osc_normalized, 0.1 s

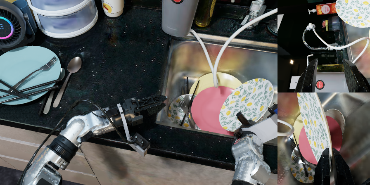R 495 -124 3, 82 -8 -56, -32 -89 -34, 5. L 386 111 93, 74 -67 5, 11 5 -99, 40. Camera 74 11 618, 49 27 -83, 48 -88 0

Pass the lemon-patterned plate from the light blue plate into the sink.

[0.002, 0.000, 0.003, 0.000, 0.000, 0.000, 1.00, 0.000, 0.000, 0.000, 0.000, 0.000, 0.000, -0.02]
